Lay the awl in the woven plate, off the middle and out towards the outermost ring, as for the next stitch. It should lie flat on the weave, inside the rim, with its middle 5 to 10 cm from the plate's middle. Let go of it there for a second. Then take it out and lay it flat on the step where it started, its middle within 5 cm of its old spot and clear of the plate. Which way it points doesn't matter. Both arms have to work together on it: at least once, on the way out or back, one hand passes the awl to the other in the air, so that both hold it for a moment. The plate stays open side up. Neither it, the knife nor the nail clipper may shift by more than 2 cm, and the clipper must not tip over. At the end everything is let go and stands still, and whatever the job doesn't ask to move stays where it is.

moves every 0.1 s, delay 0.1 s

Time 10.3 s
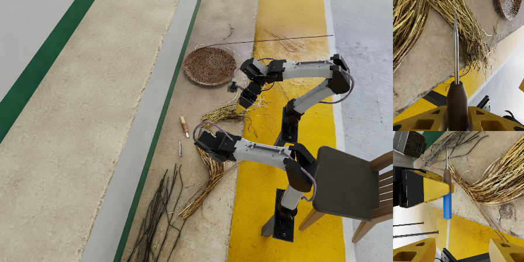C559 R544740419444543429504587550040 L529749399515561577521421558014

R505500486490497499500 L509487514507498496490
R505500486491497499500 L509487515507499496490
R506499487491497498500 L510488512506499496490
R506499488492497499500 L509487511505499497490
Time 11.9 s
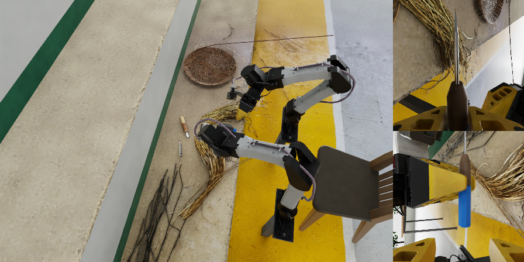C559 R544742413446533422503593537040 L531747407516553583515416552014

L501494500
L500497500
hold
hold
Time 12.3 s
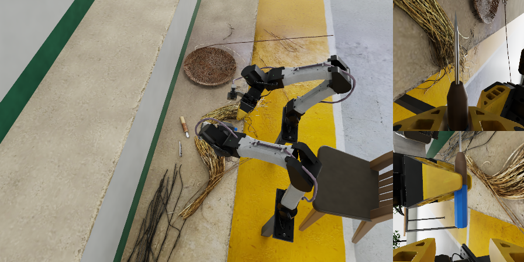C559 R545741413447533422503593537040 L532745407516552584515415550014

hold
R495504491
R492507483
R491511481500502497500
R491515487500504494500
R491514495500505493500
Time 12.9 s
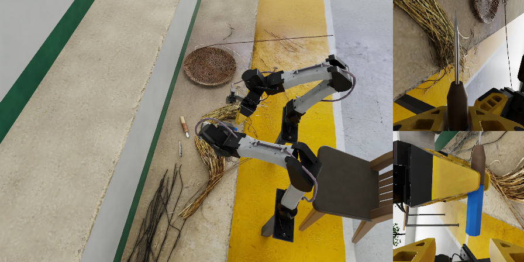C559 R543742405449530419498593536040 L532745407516552584515415550014

R490513497501505494500
R490511497501505496500
R490510497501504496500
R490511498501504496500
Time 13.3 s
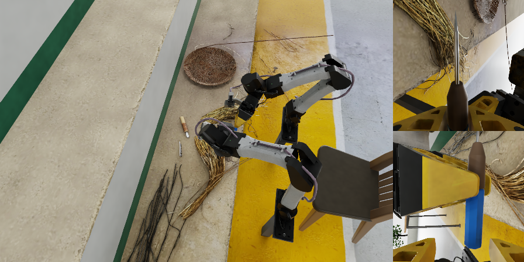C559 R541743403449530420500594535040 L532745407516552584515415550014

R490511498502504497500
R490510497502504497500
R491510498502504497500
R492509501502504497500
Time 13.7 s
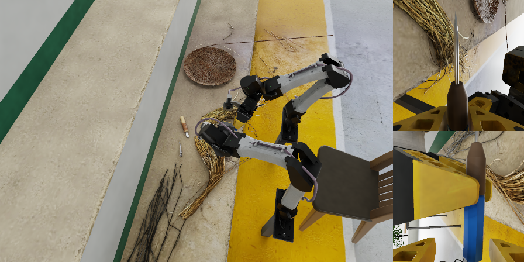C559 R540744401449531420501594535040 L532745407516552584515415550014

R493508503502504498500
R494507504502504498500
R495506503502503498500
R495507503502503498500
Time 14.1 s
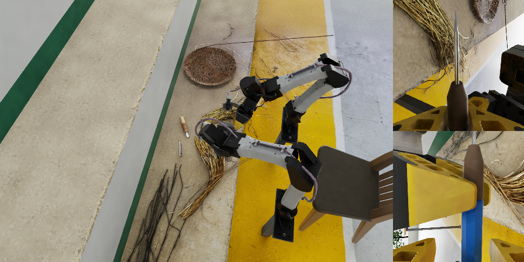C559 R539744401448531420501594535040 L532745407516552584515415550014

R495506503502503498500
R496505503501503499500
R497503502
R499502501
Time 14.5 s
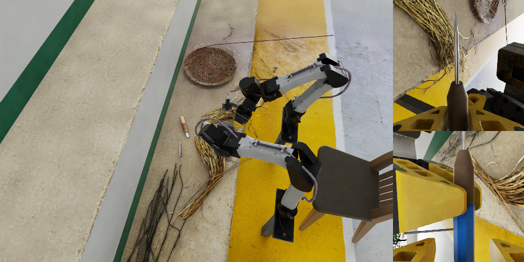C559 R538746401447532422503593536040 L532745407516552584515415550014

hold
hold
hold
R500499500500499500461
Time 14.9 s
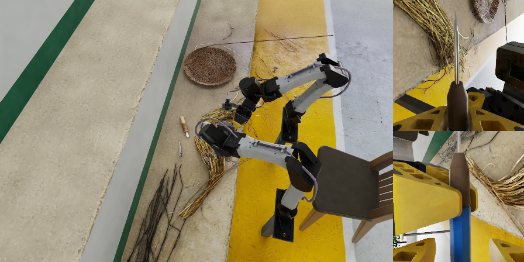C559 R538746402446533422504593537040 L532745407516552584515415550014

R500499500500499500461
R500499500500500500486
R500499500500500500487
R500499500500500500487
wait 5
L500500500500500500522
L500500500500500500522
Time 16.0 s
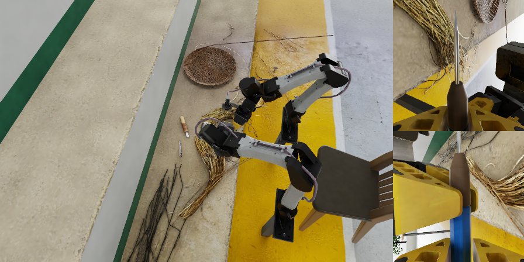C559 R538747402446533422504593537014 L531745407516553584515415550026

L500500500500500500517
R499497500
R499497500
R499498500
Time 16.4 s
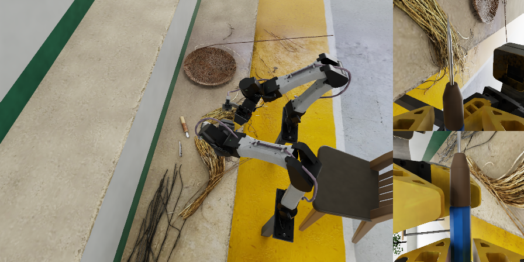C559 R539747402447533422505593537014 L532745407516553583514415551035

R499498500 L498494488
R499498500 L496487476
R498499514502500500490 L494480468500499503500
R496500528504500500490 L492474465501499506500
R494498538508499501490 L495474464498497508500
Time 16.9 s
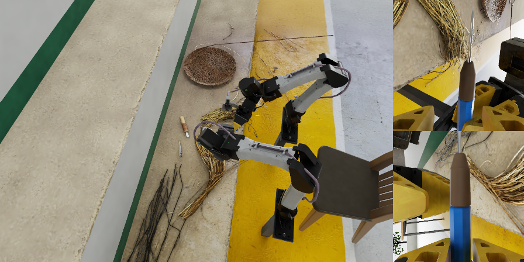C559 R539748405447537424510592538014 L531742398516556581508418556035

R492495541511497504490 L496478463496495508500
R492494540513495506490 L496483461492492508500
R492494541514494507490 L496488459490491507500
R492495542515494508490 L496493457488490507500
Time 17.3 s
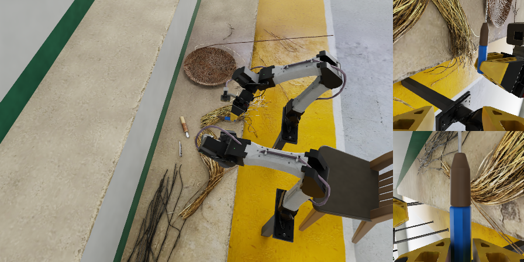C559 R538749419450549429518586547014 L531736385508562578506422562035

R491496543516494508490 L497496456488490506500
R491498544516495507490 L498498456487490506500
R491501545517496505490 L498499456487490506500
R492503547517496504490 L499500456486490506500
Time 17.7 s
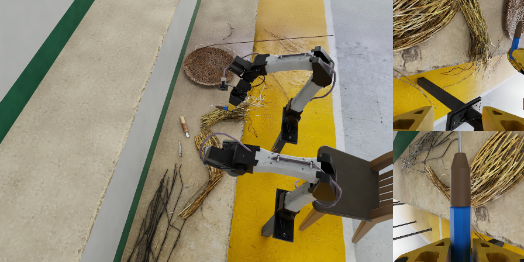C559 R536748434452560436517578560014 L531734370496573569498431573035

R492503547517496502490 L499500455486489505500
R493504548518497502490 L500500454486489505500
R493505548518497501490 L500500453485490504500
R495507548517497500490 L501501453485490504500
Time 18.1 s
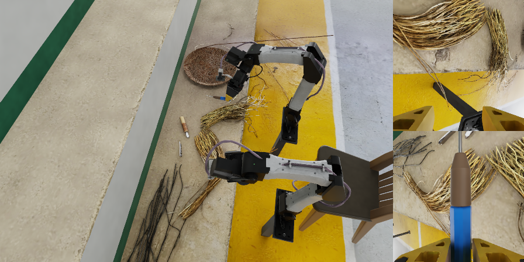C559 R534749449453570446517568572014 L532734356486581557489441580035

R495509548516498498490 L500501454485490504500
R497511548516498497490 L502501454485490503500
R497511548516498497490 L502500453485490503500
R497512548515498497490 L503500453485491503500
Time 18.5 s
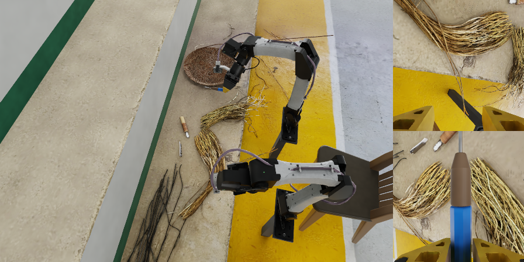C559 R532750462455578456519557580014 L532734344479586545480451585035

R498513548515499496490 L503500453484491502500
R499515547515499496490 L504501453484491502500
R500516547515499495490 L504501452484490502500
R500517547514499495490 L505501452485490501500
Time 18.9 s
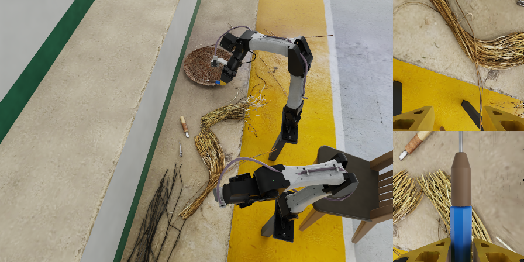C559 R530754476458585468520543588014 L532733329472591530470462587035

R500519548514499495490 L506500452485490500500
R500520547514500495490 L506500453485490500500
R499521547515500495490 L507500453484490500500
R500522546515500495490 L507499453484490500500
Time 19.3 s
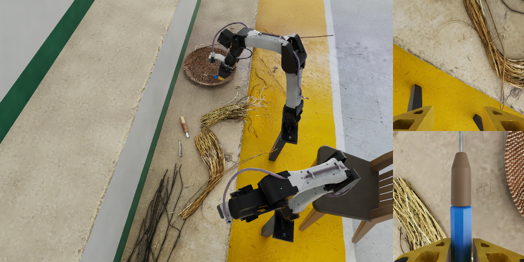C559 R529760491461591483522527594014 L534733313468594512457474587035

R500524546515500494490 L506498451484490500500
R502526545514500494490 L506498451484490500500
R502527544514500494490 L506499452484490500500
R504520532510500495490 L505500466488494499500
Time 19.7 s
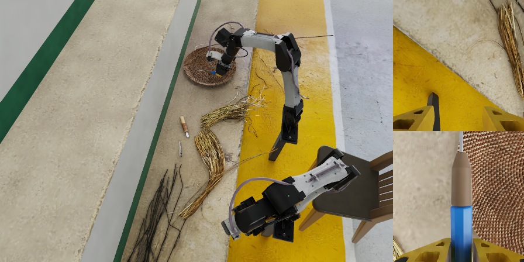C559 R527767503465594496523512596014 L534732299465594495448485584035

R504518529509500495490 L506501469490494498500
R502516528508500496490 L505501470491494498500
R502517529508500496490 L505501469490494499500
R505516522505500496490 L504502477493496498500
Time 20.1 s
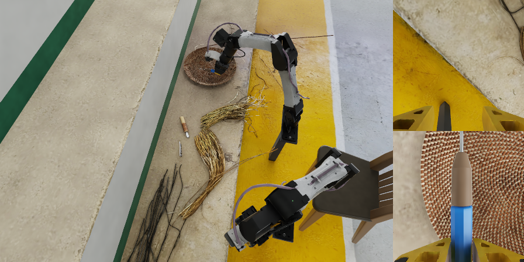C559 R527771510467594504523504597014 L535731291465592485442491581035

R505511515503500497490 L504503480494496497500
R504506510 L504504481495496497500
R503504509 L503504481495496497500
R503504508 L503504482496497497500
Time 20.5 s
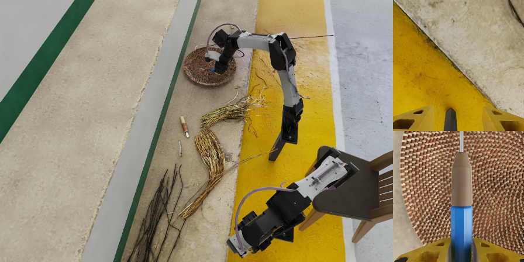C559 R527772511469595505523502597014 L536731288465592481440494579035

R503504508 L503504484496497497500
R503504507 L502504484496497498500
R503504506 L502504484496497498500
R502503503 L503504485496498497500
